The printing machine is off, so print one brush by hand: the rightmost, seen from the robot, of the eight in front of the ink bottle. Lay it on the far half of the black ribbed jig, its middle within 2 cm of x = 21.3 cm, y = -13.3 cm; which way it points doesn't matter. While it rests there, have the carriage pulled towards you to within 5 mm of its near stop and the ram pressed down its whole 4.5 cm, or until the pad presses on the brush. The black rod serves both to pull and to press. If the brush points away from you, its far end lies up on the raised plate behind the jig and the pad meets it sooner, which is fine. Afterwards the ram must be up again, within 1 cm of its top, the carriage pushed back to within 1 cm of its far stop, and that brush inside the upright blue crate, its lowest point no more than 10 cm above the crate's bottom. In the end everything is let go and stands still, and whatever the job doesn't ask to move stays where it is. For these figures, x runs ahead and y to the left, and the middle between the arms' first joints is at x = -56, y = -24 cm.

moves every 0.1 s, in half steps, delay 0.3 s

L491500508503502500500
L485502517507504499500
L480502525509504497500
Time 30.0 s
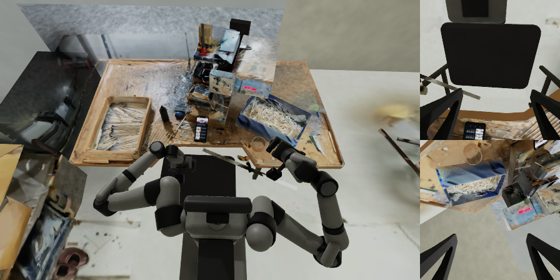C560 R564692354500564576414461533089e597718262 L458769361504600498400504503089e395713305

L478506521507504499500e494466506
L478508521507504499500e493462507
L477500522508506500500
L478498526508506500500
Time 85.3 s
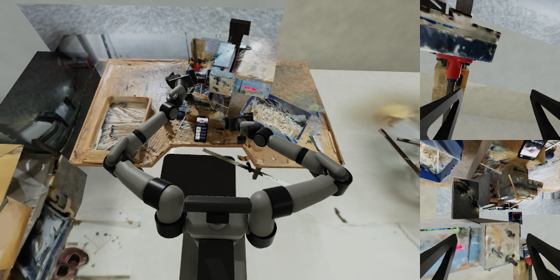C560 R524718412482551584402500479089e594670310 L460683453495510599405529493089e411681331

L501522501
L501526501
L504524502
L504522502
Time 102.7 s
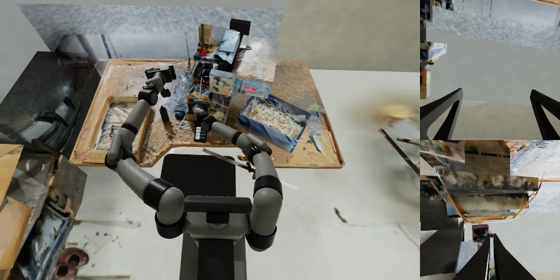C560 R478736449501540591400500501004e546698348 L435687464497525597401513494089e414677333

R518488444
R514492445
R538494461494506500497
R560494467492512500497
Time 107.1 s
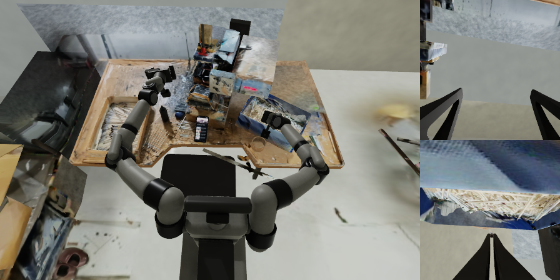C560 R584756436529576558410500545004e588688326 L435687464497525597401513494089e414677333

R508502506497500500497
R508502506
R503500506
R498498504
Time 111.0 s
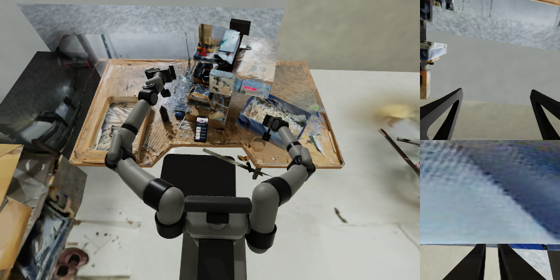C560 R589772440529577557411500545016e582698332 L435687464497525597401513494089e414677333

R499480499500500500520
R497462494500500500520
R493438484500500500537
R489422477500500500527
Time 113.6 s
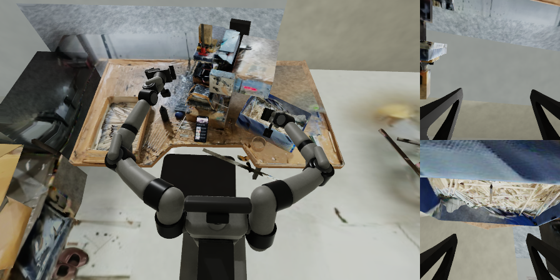C560 R585750433529577557411500545089e590684323 L435687464497525597401513494089e414677333

done
